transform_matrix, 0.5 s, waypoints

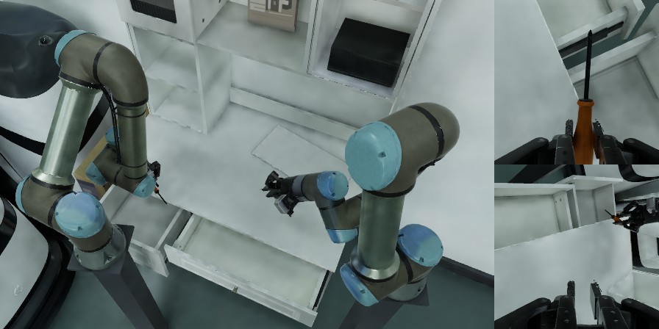R 219 -50 304, 36 56 -74, 40 63 67, 20. L 342 395 76, 2 -20 -98, -72 68 -15, 23. Camera -522 -57 1482, 58 6 -81, 10 -99 0
right matrix: -0.841 0.401 0.362 0.219 0.541 0.625 0.563 -0.050 -0.001 0.669 -0.743 0.304; gripper: 0.020
left matrix: -0.696 -0.718 0.023 0.342 -0.707 0.679 -0.196 0.395 0.125 -0.152 -0.980 0.076; gripper: 0.023

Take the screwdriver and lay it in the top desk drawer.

right matrix: -0.841 0.401 0.363 0.219 0.541 0.625 0.563 -0.050 -0.001 0.670 -0.743 0.304
left matrix: -0.325 -0.941 -0.099 0.274 -0.946 0.323 0.032 0.545 0.002 0.104 -0.995 0.047; gripper: 0.000
